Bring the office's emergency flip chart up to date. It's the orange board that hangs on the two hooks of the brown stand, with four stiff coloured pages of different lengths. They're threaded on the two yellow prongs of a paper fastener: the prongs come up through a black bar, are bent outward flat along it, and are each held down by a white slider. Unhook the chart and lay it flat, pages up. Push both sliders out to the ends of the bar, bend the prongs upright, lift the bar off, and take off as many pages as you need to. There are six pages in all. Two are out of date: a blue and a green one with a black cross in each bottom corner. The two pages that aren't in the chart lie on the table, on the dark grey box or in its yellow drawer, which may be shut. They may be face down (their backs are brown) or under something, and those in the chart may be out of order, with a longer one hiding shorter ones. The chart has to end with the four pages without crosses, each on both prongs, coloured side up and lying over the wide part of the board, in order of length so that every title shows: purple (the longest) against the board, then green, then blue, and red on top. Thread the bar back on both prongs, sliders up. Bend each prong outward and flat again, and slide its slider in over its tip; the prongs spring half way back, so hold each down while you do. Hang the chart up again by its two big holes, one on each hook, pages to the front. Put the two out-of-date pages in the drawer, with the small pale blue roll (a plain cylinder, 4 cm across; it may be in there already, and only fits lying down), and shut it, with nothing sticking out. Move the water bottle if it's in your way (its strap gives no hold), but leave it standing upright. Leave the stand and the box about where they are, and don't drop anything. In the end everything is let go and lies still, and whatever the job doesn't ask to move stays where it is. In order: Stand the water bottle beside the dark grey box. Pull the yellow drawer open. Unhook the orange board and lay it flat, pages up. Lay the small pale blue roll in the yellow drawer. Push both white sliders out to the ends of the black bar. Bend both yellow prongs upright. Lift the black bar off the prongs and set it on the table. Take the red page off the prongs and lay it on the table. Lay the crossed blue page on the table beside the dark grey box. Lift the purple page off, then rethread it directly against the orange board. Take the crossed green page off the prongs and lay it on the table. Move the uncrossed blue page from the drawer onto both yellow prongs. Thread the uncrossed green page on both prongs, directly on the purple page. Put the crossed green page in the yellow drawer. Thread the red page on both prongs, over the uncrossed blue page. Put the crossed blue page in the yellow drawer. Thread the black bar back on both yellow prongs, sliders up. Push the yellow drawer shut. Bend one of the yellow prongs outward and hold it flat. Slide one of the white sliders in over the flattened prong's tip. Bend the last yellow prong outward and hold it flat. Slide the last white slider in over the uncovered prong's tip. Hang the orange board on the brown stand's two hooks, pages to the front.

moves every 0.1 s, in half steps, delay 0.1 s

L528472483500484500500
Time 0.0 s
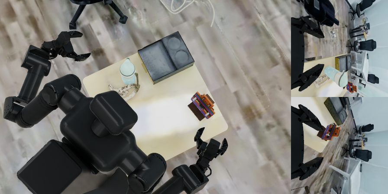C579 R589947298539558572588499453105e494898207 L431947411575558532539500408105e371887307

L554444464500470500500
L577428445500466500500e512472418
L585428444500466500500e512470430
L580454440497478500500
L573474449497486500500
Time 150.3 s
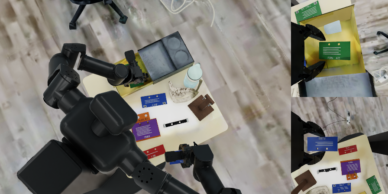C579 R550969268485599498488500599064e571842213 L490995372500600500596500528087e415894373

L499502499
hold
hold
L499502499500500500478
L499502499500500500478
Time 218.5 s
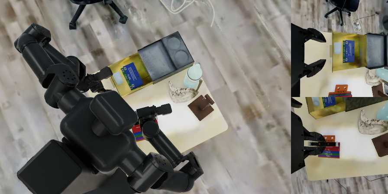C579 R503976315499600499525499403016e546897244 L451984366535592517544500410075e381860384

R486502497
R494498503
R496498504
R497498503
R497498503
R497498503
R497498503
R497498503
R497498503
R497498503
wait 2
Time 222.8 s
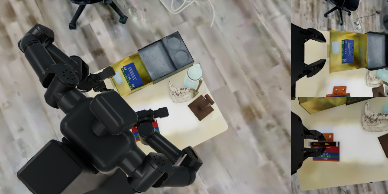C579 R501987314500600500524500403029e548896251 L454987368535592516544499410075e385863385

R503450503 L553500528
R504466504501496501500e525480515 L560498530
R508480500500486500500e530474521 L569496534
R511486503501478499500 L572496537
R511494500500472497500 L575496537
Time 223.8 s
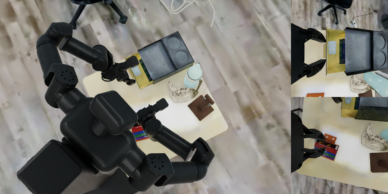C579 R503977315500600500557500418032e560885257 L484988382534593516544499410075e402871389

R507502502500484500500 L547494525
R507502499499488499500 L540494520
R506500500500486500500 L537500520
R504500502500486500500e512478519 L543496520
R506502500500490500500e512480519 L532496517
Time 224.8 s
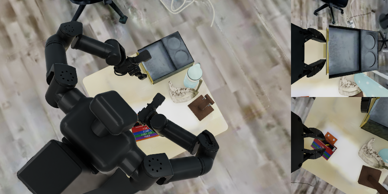C579 R505977315499600500583501444037e565877265 L498988389535592517544500410075e413875389

R511500503500474497500
R508500503500474500500
R508500503500474500500
R510500502500474497500
R507500502500474500500
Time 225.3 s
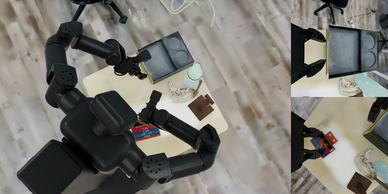C579 R506977315500600500593500463037e566873269 L498988389535592517544500410075e413875389

R507502502500476500500
R511502503500476500500
R507502502500472500500
R511502503500470497500
R508502500500470500500
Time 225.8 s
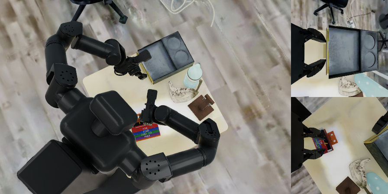C579 R508978316500600500600500490037e566868275 L498988389535592517544500410075e413875389

R510502502500470500500
R511502500499472499500
R507500502500472500500e495494515
R507500502500474500500e497496511
R506500503500474500500
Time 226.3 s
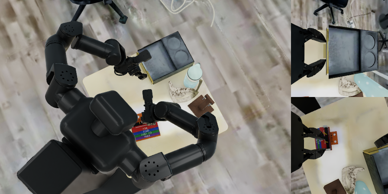C579 R510978316500600500599500515037e565865280 L498988389535592517544500410075e413875389

R503500503500484500500
R503500500
hold
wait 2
L504500502
L508500503
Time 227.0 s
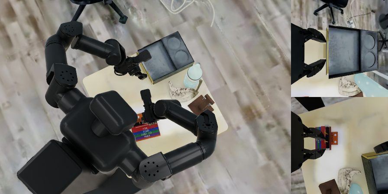C579 R510978316500600500597500523037e565864282 L499988389535592517544500410075e413875389

L510498505
L508498506
L510498507
L508498506
L511498506
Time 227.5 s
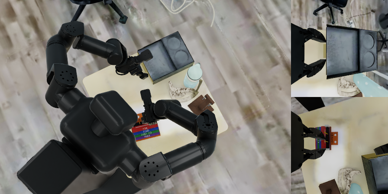C579 R510978316500600500597500523037e565864282 L500988390535592517544500410075e414875389

L512498508
L500500500
L500500500
hold
hold
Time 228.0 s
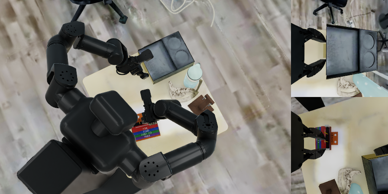C579 R510978316500600500597500523037e565864282 L501988390535592517544500410075e413874389

hold
R503512503 L482478492
R504524504 L464456484
R503528503 L456446481
R511520503 L454446488502500496500
R521514505 L451448496505500490500
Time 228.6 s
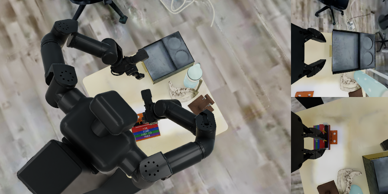C579 R511982317500600500597500524037e564866282 L494980388535592517544500410075e406870390

R531510507 L446452500505500490500
R527512505 L443454498505500490500
R520516504 L446452500505500487500
R511516500e498516491 L442456499505500487500
R504522499e493522493 L465476497503500494500
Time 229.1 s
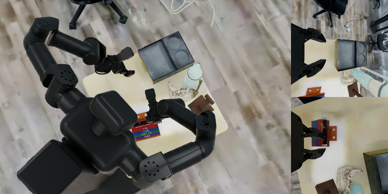C579 R516985318500600500597500524038e564866282 L481967389545586523544500410075e389860389

R500526500 L486496494
R500518500 L499498496
R499506499
R493502498500500500491
R489500497500500500491
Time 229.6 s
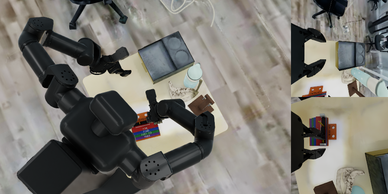C579 R516989318500600500597500523037e563869282 L478965389547585523544500410075e384856387

R486500497500500500483
R486500497500500500487
R485500495500500500483
R486500497500500500488
R490500498500500500492
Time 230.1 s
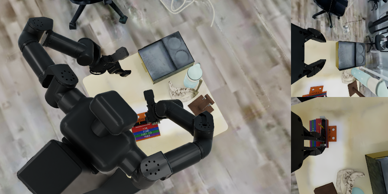C579 R514989318500600500597500523013e562869282 L478965389546586523544500410075e384856387

R494500500e499510493
R492480500501500501513e505502487
R489460497501500501514
R468454494500500500525
R452460492500500500518
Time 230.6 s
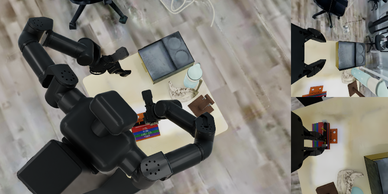C579 R511984316500600500597500524023e563870281 L478965389546586523544500410075e384856387

R447466492501500501512
R451482491
R458494492
R462500491e486526494
R471500494e488524492
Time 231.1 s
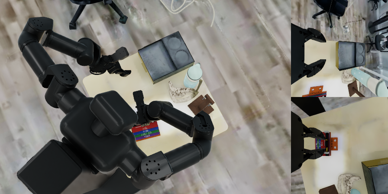C579 R500978314501600500597499523038e561871281 L478965389546586523544500410075e384856387

R475500496
R482498498
R485498498
R485500498
R485500498
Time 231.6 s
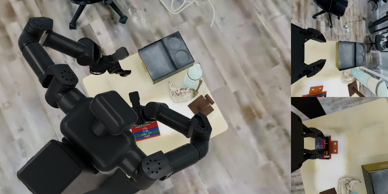C579 R496978313500600500597500523038e559875281 L478965389546586523544500410075e384856387

R486498497
R486498497
R490500498e495514491
R494500500e496512490
hold
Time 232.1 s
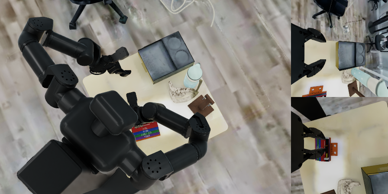C579 R493978313500600500597500524038e558876281 L478965389546586523544500410075e384856387

hold
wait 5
R496516498
R489532497
R469530490
R457518488
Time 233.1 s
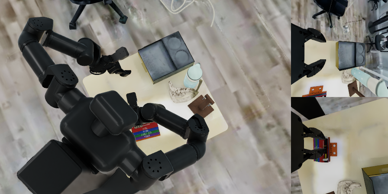C579 R492982313501600500597499523038e556879280 L478965389546586523544500410075e384856387

R465518491
R476522492e481526491
R489526494e484526485
R492526497
R496516498
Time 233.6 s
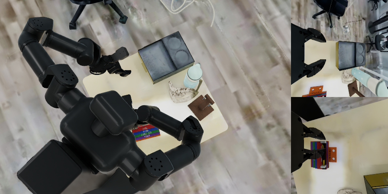C579 R487987311501600500597499523038e551884280 L478965389546586523544500410075e384856387

R496504498
R500500500500498503490
R506500500500498503490
R510500502500500500483
R510500502500500500488
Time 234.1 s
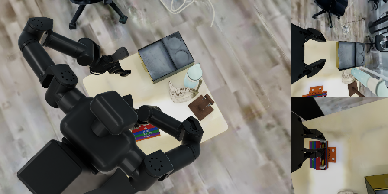C579 R488989312500600500597500524029e551885279 L478965389546586523544500410075e384856387

R511500500500500500483e502506487
R511500500500500500487e502506487
R506500500500500500492
hold
R503486503500500500513
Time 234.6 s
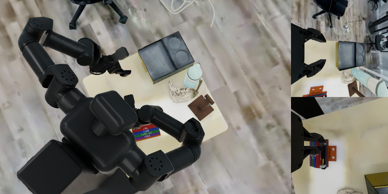C579 R490988312500600500597500524011e552885278 L478965389546586523544500410075e384856387

R503472503500500500513
R508476512500500500533
R515486516500500500527
R522496524500500500540
R523500528500500500529e501498501
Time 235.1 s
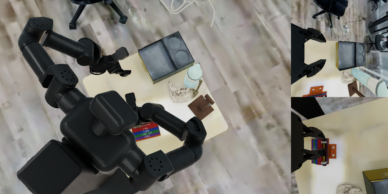C579 R492985313500600500597500524045e554883278 L478965389546586523544500410075e384856387

R521504529501500499540e499502501
R512506525501502501531
R509508519500500503520
R511506517500500500508
R509504516
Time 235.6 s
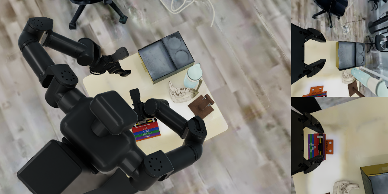C579 R497986319500600500597500524092e553882279 L478965389546586523544500410075e384856387

R505502514
R506502516
R508504514
R505502512e496506498
R501500507e496506496
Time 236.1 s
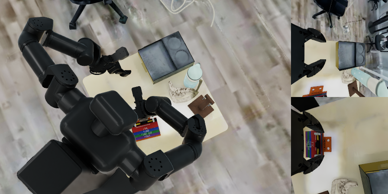C579 R500987322501600500597499524093e553882281 L478965389546586523544500410075e384856387

R496500504
hold
hold
R496500501
R496500501
R497498500
R497498500
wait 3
R499516499
R500530500
